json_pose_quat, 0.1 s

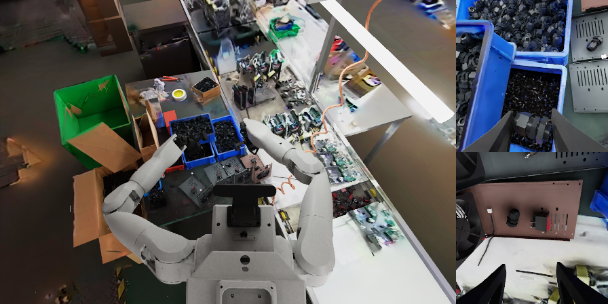R 708 -75 143, -11 -20 -97, 91 38 -18, 49. L 709 239 182, 44 -39 -81, -87 -43 -26, 38. Camera -175 23 1475, 55 3 -84, 3 -100 -2
{"right": {"position": [0.708, -0.075, 0.143], "rotation": [0.007, 0.545, 0.831, -0.113], "gripper": 0.049}, "left": {"position": [0.709, 0.239, 0.182], "rotation": [0.042, 0.788, -0.533, 0.305], "gripper": 0.038}}

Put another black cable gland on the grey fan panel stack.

{"right": {"gripper": 0.050}, "left": {"position": [0.687, 0.224, 0.162], "rotation": [0.047, 0.781, -0.543, 0.305], "gripper": 0.000}}
